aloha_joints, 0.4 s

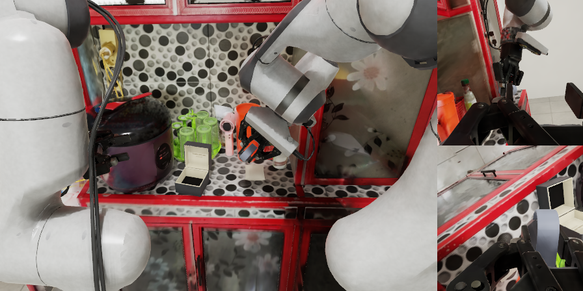R joints 3 -6 18 -146 55 151 2, 465 -26 189, 19 48 -86, 42 75 51, 32. L joints -3 15 50 -142 -63 59 -9, 342 264 292, 17 -98 12, -96 -19 -19, 61. Camera -317 -1 714, 84 6 -53, 5 -100 -3
[-0.047, 0.267, 0.875, -2.482, -1.108, 1.026, -0.160, 0.70, 0.059, -0.097, 0.317, -2.548, 0.953, 2.642, 0.035, 0.36]

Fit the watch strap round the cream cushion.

[-0.130, 0.297, 0.766, -2.520, -1.295, 1.118, -0.138, 0.70, 0.085, -0.178, 0.276, -2.543, 1.060, 2.480, -0.241, 0.00]
